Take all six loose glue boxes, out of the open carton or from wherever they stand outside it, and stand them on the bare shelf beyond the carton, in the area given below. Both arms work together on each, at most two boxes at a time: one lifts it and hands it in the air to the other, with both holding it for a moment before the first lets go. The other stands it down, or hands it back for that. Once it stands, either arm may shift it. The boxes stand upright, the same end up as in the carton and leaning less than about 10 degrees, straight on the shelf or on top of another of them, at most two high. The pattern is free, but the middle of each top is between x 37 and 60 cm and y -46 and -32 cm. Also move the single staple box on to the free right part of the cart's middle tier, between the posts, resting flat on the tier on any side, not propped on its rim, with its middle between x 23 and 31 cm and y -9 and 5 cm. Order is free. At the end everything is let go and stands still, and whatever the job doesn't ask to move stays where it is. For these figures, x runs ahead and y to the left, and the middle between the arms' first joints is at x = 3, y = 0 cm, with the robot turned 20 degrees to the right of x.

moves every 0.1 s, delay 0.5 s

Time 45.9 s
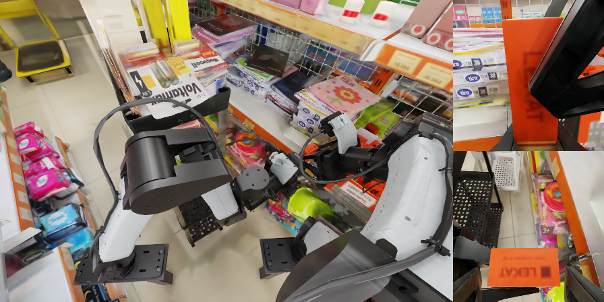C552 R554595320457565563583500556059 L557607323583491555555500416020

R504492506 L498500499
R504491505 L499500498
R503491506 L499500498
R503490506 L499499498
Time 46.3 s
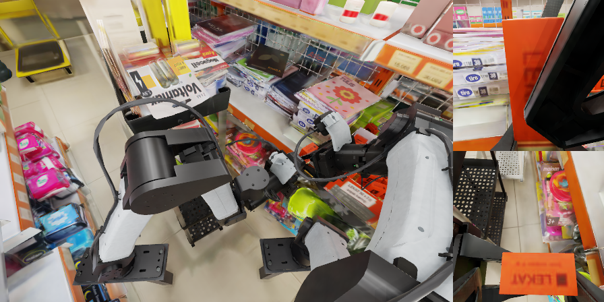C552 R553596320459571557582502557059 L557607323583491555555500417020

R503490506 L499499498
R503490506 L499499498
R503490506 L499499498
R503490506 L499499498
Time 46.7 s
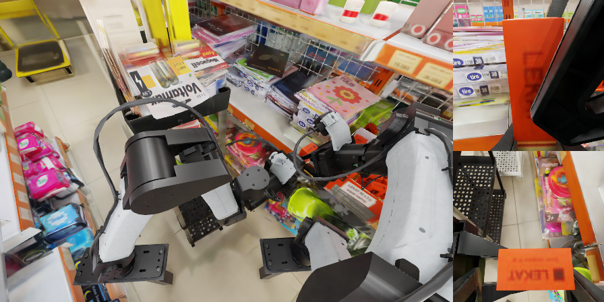C552 R553596320460572556583502556059 L557607323583492556556500417020

R503490506 L499499498
R503490506503500499500 L499498498
R502493504 L499498499
R501496503 L500497499
R501497502 L500496499
R501497502 L500496500
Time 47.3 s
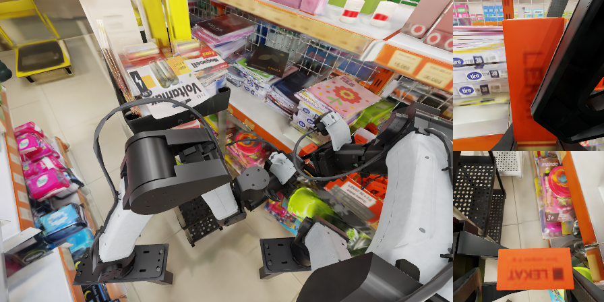C552 R554596320460572557583502556060 L557608323583492556556500417020

R501497502 L500496500
R501497502 L500496499
R501497502 L500496500
R500497502 L500496500
R500496502 L500496500
R500496502 L500496500
R501497502 L500496500
R501497502 L500496500
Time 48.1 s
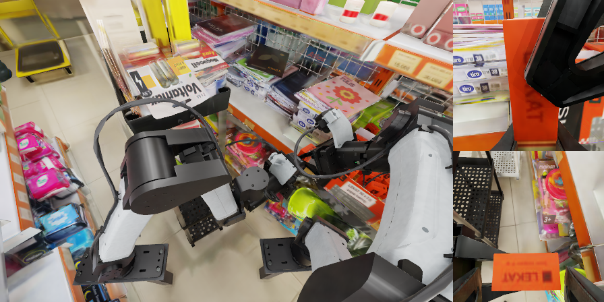C552 R554595321461572557583501556060 L556608323583493556556500417020

R500497502 L500496500
R500497501 L500496499
R500497501 L500497499
R500497502
R500497502
R500497501
R500499500501500500495 L500501500
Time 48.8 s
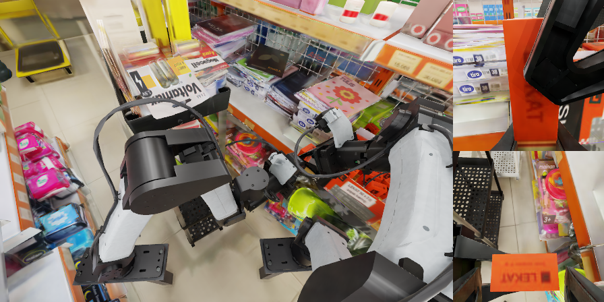C552 R554594321461572557583501556060 L556608323583493556556500417020

R500500499500500500495 L500503500
R500500499500500500490 L500503500
R500500499500500500490 L500503500
R500500499500499500490 L500503500
R499500499500499500490 L500503500
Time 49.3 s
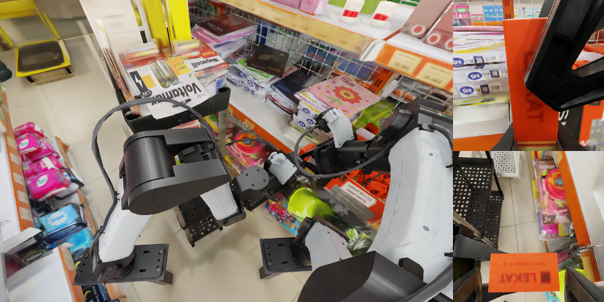C552 R554594321461572557583501556059 L556607323583492556556500417020

R499500500500499500490 L500504500
R499500499500499500490 L500504500
R499500499500500500490 L500504500
R499500499500500500495 L500504501
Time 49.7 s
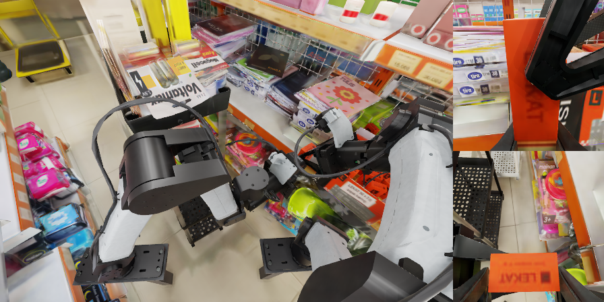C552 R554594321461572557583501556045 L556607323583492556556500417020

R500500499500500500495 L500504501
R500500499500500500495 L501504500
R500500499500500500505 L501504500
L501504500
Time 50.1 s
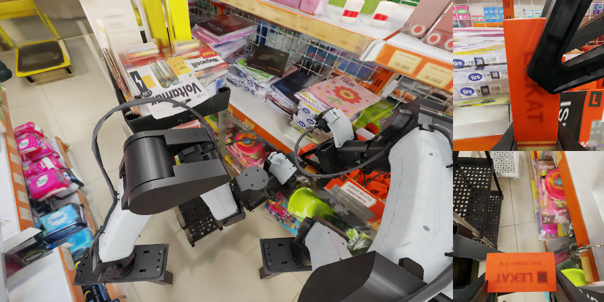C552 R554594321461572558583500556038 L556607323583492556556500417020

L501504500
L501504500
L500504501
L500504501
L500504500
L501504500
L501504500
L500504500
L500504501
L500504501
L501504500
L501504500
L501504500
L501504500499500502540
L501504500499500502540
L500504501500500501526
L500502501500500501506
L500503500
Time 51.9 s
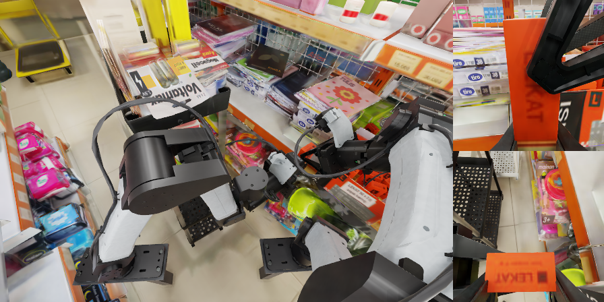C552 R554594321461572558583500556038 L556607323583491556556500417020

L501503500
L501503500
L501503500
R503501511 L489503491497501504500
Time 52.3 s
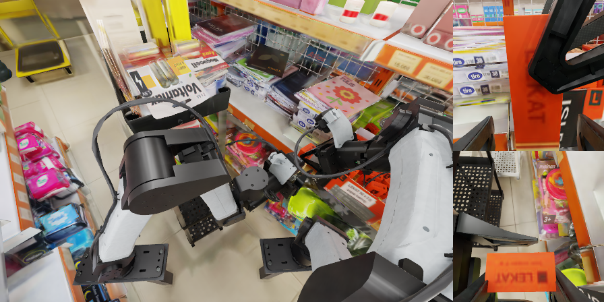C552 R554594321461572557583500556038 L556607323583492556556500417064

R506503521499499500500 L477503482495502508500
R506504519497500501500 L476498483496502506500
R499508524494501501500 L477483480497502502500
R493507532495501500500 L476487476496503504500
R490509535494502500500 L473490473495503505500
R490513534492505501500 L472488474495503504500
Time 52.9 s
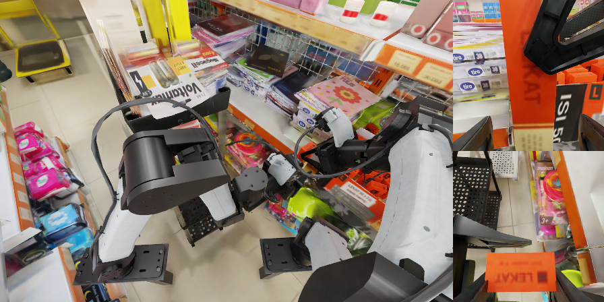C552 R555594323461571558582498557038 L554611322583498556556501417065

R488514534492506500500 L471490475495503505500
R487514535493506500500 L470491475494503505500
R487513536493507500500 L472490476495502504500
R487514537494507499500 L474490476495502503500
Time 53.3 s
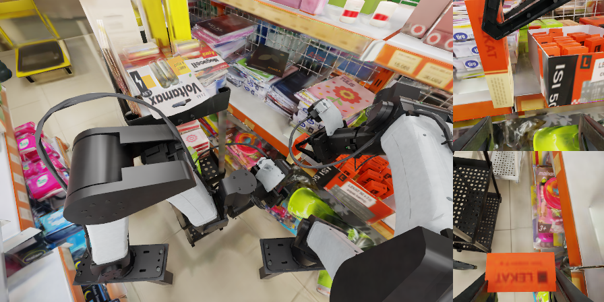C552 R553596332458572555579498562038 L545611316584508554554503416065

R486513537495507499500 L475492478495502503500
R493509525496507499500 L483493486496501501500
R493509526496507499500 L492494493
R490508533498507498500 L497499496
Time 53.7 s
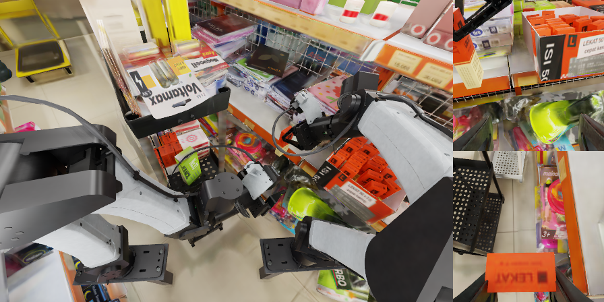C552 R547601344457575551578502563038 L535610308584520551551503414065

R486510540498506498500 L498502496
R492509526497506499500 L498501496
R494508528498507499500 L498501497
R492506535500507499500 L498501497
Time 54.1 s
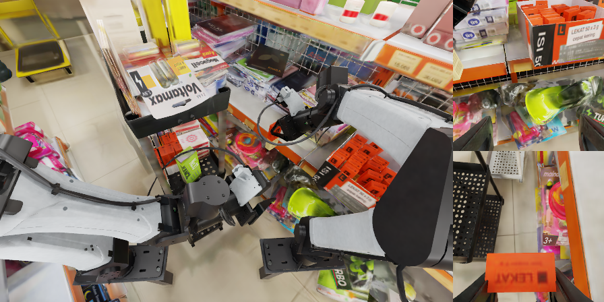C552 R542606354459577548579504561038 L528607303584526548549502413065

R487508543500506499500 L498500497
R489509542498507499500 L498501497
R490507544499507499500 L498501497
R491505546500508499500 L498501497
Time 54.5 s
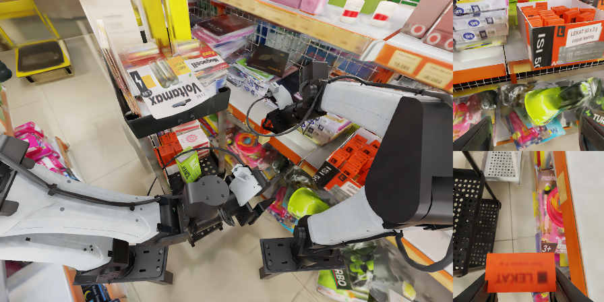C552 R537609363460578548580504560038 L528607302584526548550502413065

R492503547501508499500 L498501497
R494503546501508499500 L498501497
R495503547502507500500 L498500498
R495502547502507500500 L498499498
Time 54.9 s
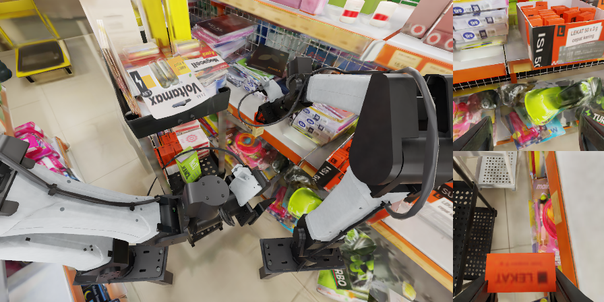C552 R532611376462579549582504558038 L528607302584526548550502413065

R494502547502508500500 L499498499
R493502546502508500500
R493503545501508500500
R493505545501508499500
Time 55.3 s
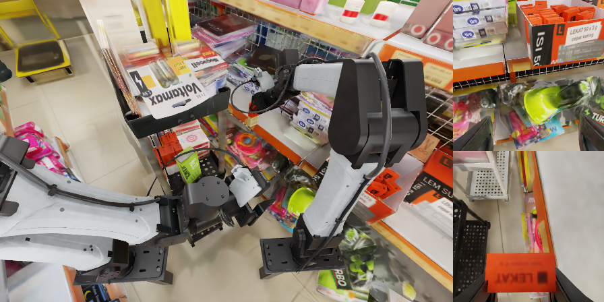C552 R529612390464578551584504554038 L528608302584526548549501413065

R493506544501508499500
R493508543501508499500
R495510539501508500500
R497510528501507500500
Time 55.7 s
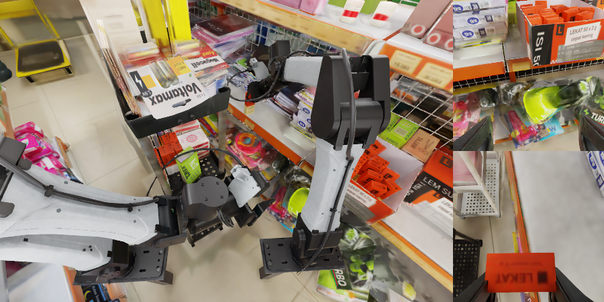C552 R526611406465575556586502550038 L527608302584526548550501413065

R499514520500507499500
R498516518499506499500
R499514514499505499500
R500518509499504499500
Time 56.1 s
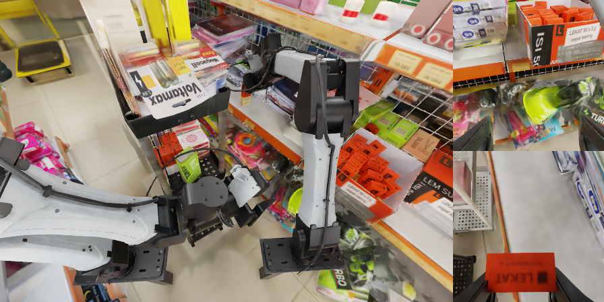C552 R523611420468574560588501547038 L527607302584526548550501413065

R501519506499504499500
R500520506499504499500
R501521504498504499500
R501524502497503499500
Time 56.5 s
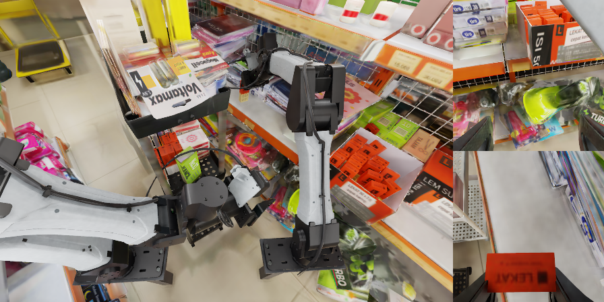C552 R522612427469572562590501544038 L527607302584526548550501413065

R501525501497503499500
R501527500497503498500
R501530499496503498500
R501532497495503498500
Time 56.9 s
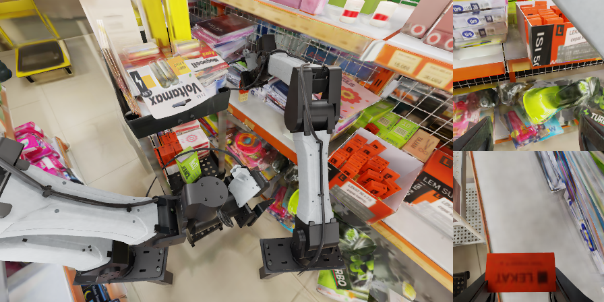C552 R522614429470571563590500543038 L527607302584526548550501413065

R501529497495503498500
R501527497495503499500
R501524498496503499500
R501524498496503499500
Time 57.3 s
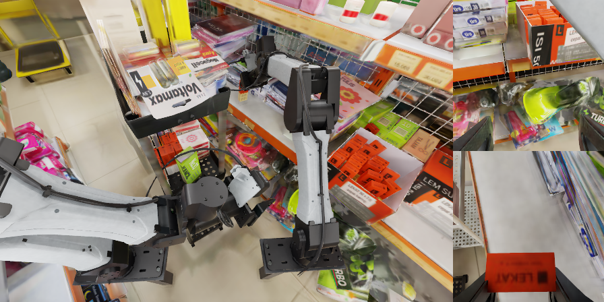C552 R521614430470570565591500543038 L527607302584526548550501413065

R502524497496503498500
R502524497495503498500
R501523497495503498500
R501522498496503499500
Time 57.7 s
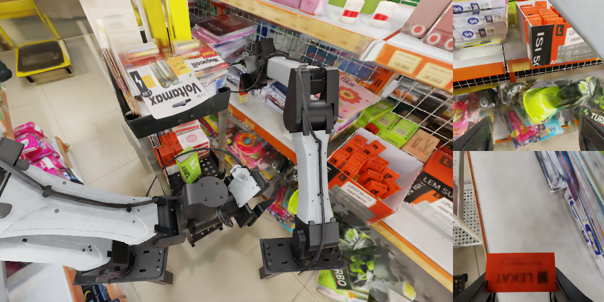C552 R521616430470570564591500542038 L527607302584526548550501413065

R501522498496503499500
R501522498496503499500
R501522498496503499500
R501522498496503498500
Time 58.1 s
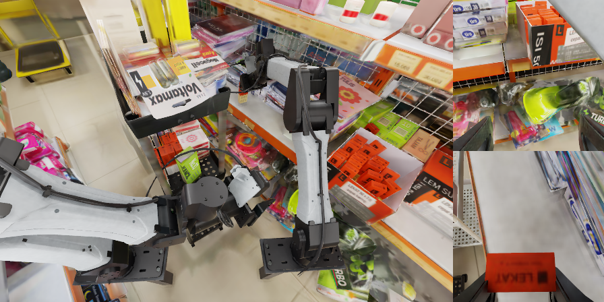C552 R521616430470571564591500542038 L527607302584526548550501413065

R501522498496503498500
R501522498496503499500
R501522498496503499500
R501522498496502499500
R501522498496502499500
R501522498496502499500
R501522498496502499500
R501522498496502499500
R501520497496502499500
R501513498497502499500
R501509498
R501509498
R500509498
R500504499499501499524
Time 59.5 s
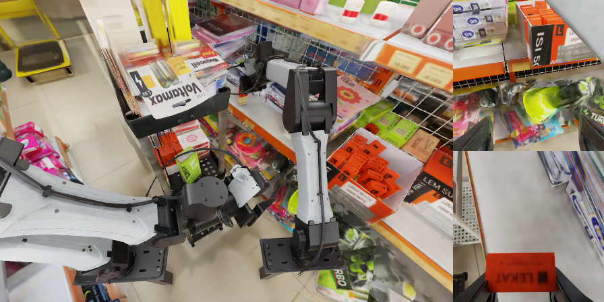C552 R521619429470572563591501542038 L527607302584526548550501413065

R500500499500500500524
R500500499500500500513
hold
R503489493
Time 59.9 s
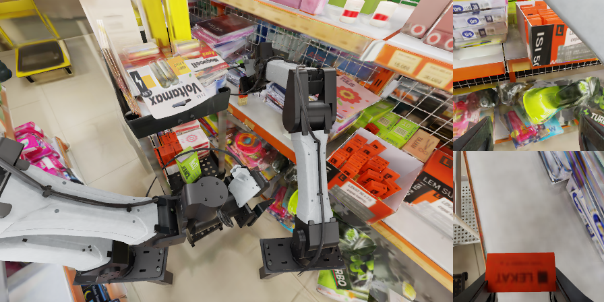C552 R522620429471572563591501541038 L527607302584526548550501413065

R506478487500499499500
R510470476501497498500
R514455469504495497500
R514447468506493497500
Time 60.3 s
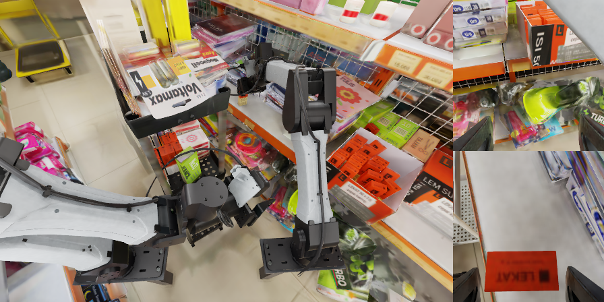C552 R522620429471572563591501541061 L527607302584526548550501413065

R517453466507494497500
R519467462505495496500
R519478460504496496500
R519481461504498497500
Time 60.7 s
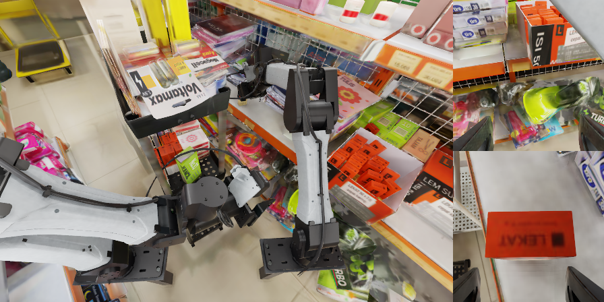C552 R523624423472577558591502542061 L527607302584526548550501413065

R519479461505501498500
R520479461505504499500
R523477462505507499500
R528477464505511499500
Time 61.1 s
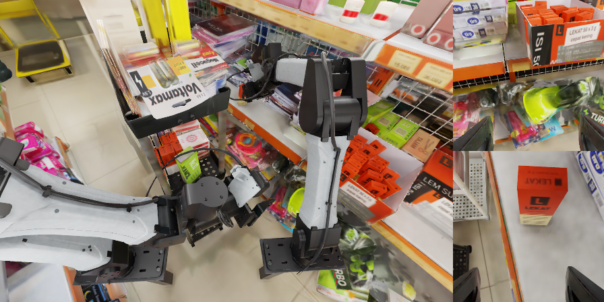C552 R527617411472577557589499546061 L527607302584526548550501413065

R531477466505514499500
R535475469505515499500
R537474471506516499500
R539473472506517499500
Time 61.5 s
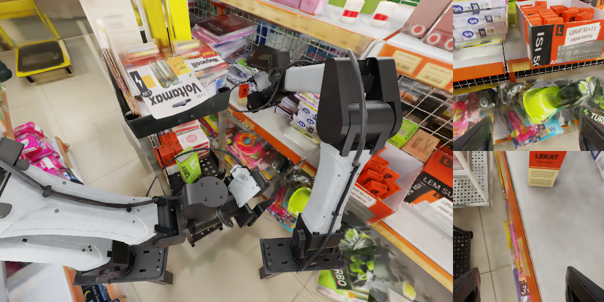C552 R531617396473578557589497546061 L527607302584526548550501413065

R538473472506517498500
R538473471505516498500
R538474469504516498500
R528480479504512498500
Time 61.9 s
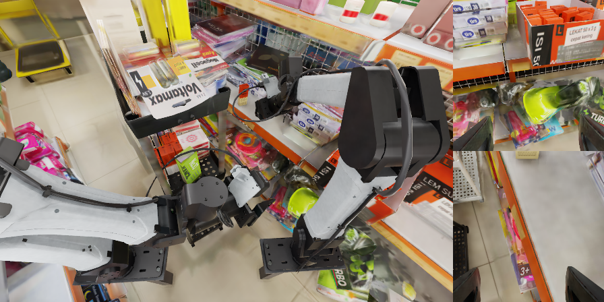C552 R538613384480577560593496536061 L527607302584526548550501413065

R525481478504511498500
R526483472502510499500
R531479465502512499500
R530476464503512499500
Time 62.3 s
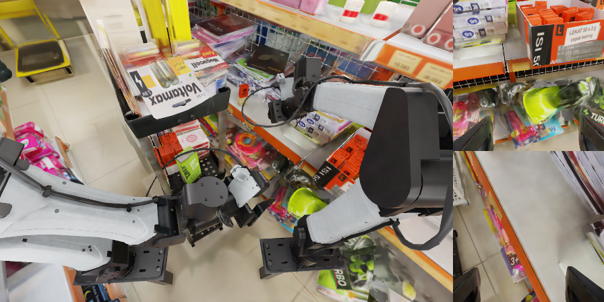C552 R549608375490575565597494522061 L527607302584526548550501413065

R527478462503511499500
R525481461502510499500
R528484462502510499500
R530485464503510498500
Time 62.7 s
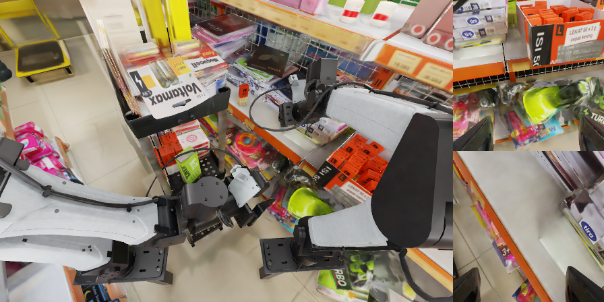C552 R556604367498575566599492512061 L527607302584526548550501413065

R530488465502509498500
R534492473503509497500
R538495481504509497500
R539499485503509496500
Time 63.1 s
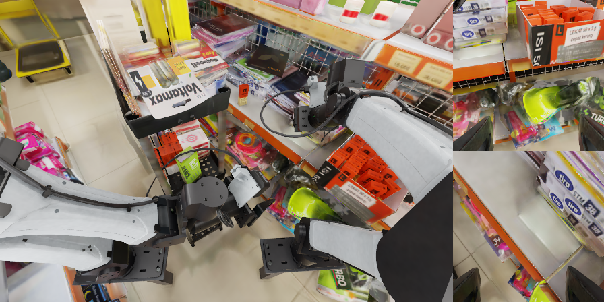C552 R564598355505575566600492501061 L527607302584526548550501413065

R537498482504509496500
R535496478505509495500
R533495475505508495500
R526492470505506495500
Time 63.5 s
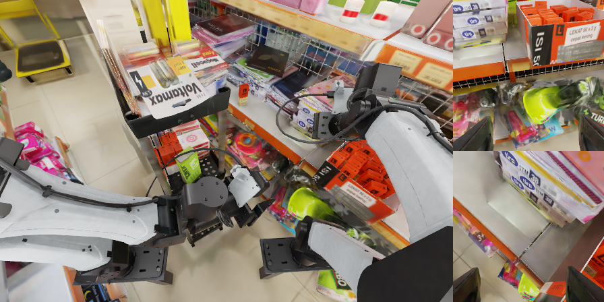C552 R576596345516574565599491486061 L527607302584526548550501413065

R519491464505505495500
R514489462505504495500
R510490460504503496500
R507491461504502497500
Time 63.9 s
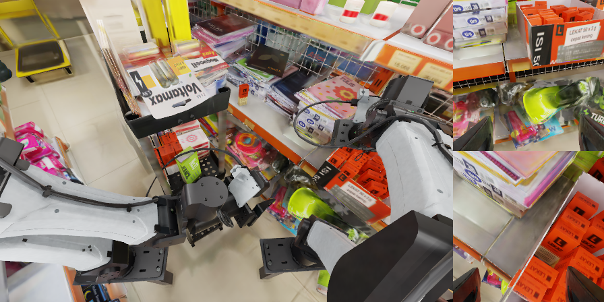C552 R590597339527572564595489472061 L527607302584526548550501413065

R504493465503500497500
R503492467503498497500
R503493466502498496500
R501491475502496495500
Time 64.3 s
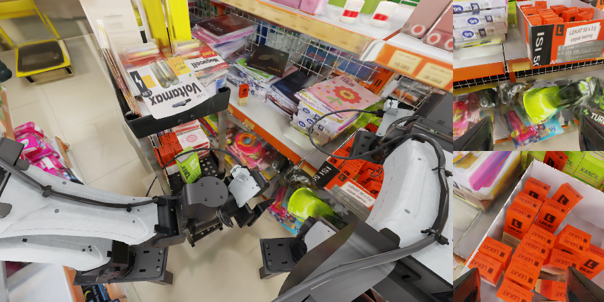C552 R598595326537568563591488460061 L527607302584526548550501413065

R505494482497493496500
R509499485492492499500
R510496490493493497500
R510497502492492497500
